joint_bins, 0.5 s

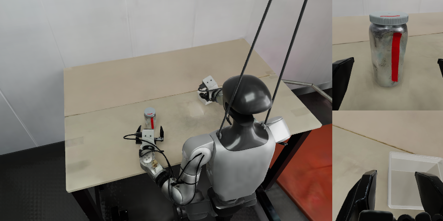R joints -47 -5 11 2 6 66 -2, 423 -52 84, 82 18 -54, 31 -93 18, 40. L joints 14 18 27 -6 -24 -6 -42, 269 249 77, 97 -26 -1, -26 -97 0, 86. Camera -409 336 944, 65 -15 -74, -22 -97 0

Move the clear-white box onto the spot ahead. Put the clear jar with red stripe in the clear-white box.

123 134 129 184 124 76 129 81 81 132 114 162 144 133 141 233
